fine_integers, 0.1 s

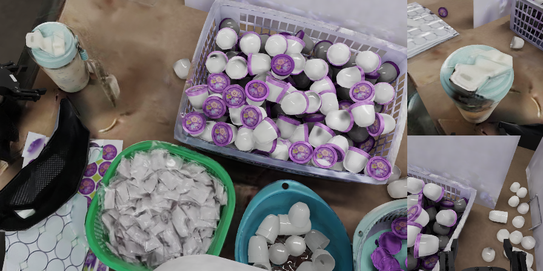R 475 -330 221, 80 19 -57, 26 -97 4, 70. L 427 519 93, 56 -42 -71, -60 -80 0, 70. Camera 114 54 900, 32 7 -94, 23 -97 0
47508,-32964,22078,-26854,-3741,-14059,7040,42738,51852,9286,25638,-8584,10522,6974

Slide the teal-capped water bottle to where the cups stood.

47508,-32964,22078,-26854,-3741,-14059,7040,42965,51832,9282,25627,-8565,10545,7040
